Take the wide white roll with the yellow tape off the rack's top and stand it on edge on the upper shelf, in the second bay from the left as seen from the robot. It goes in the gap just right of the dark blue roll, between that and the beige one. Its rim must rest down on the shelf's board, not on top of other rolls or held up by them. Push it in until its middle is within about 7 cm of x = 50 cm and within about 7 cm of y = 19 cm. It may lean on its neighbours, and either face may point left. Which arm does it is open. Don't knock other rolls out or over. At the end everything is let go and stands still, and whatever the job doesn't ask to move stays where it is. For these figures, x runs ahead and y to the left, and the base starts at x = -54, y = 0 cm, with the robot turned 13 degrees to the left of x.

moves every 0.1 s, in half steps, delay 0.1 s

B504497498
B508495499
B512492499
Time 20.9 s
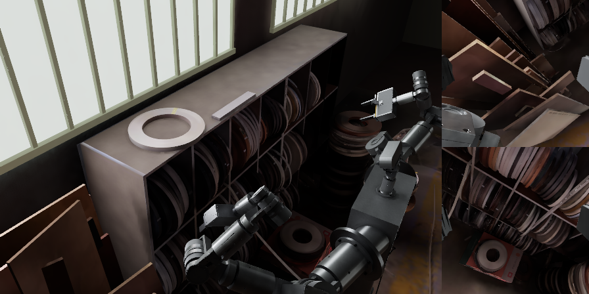C535 R689760700433559545525461589096e784765710 L496766495453582531586536535096e484762449 E500521

B516490500
B518488500
B519488500
B519487500
B519487500
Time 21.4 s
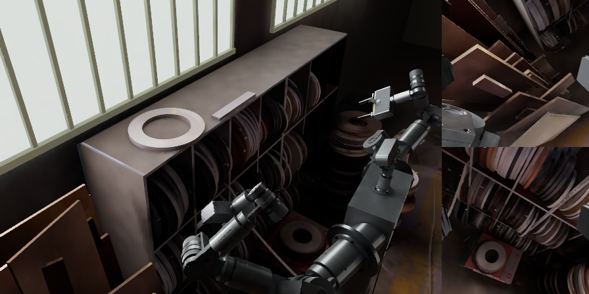C535 R687760704433559545525461589096e782765713 L494766499453582531586536535096e482762453 E500521

B518487500
B518487500
B518487500
B518487500
B519487500
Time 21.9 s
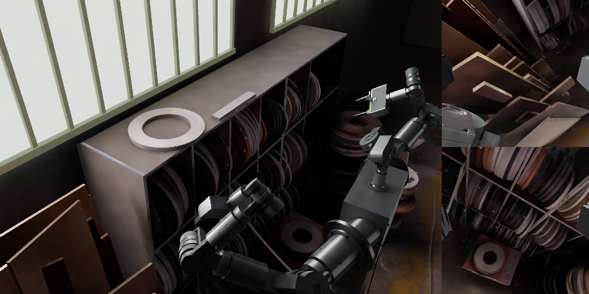C535 R684760710433559545525461589096e779765719 L491766505453582531586536535096e480762458 E500521

B519487500
B519488500
B519488500
B519488500
B519487500
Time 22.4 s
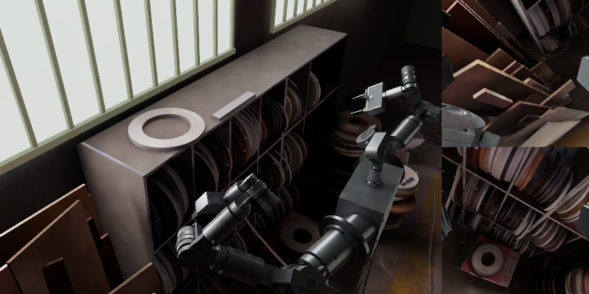C535 R681760715433559545525461589096e776765725 L488766510453582531586536535096e477762464 E500521

B518487500
B518487500
B518487500
B519487500
B519487500
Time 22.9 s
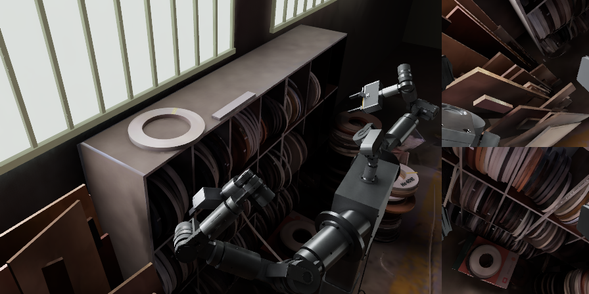C535 R679760721433559545525461589096e773765730 L486766516453582531586536535096e474762470 E500521

B519487500
B519487500
B519487500
B519487500
B518487500
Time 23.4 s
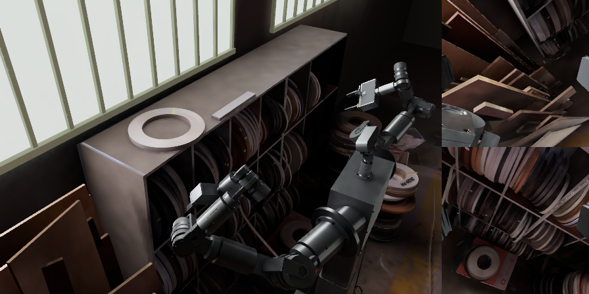C535 R676760727433559545525461589096e771765736 L483766522453582531586536535096e471762475 E500521

B518487500
B518488500
B518488500
B519488500
B519487500
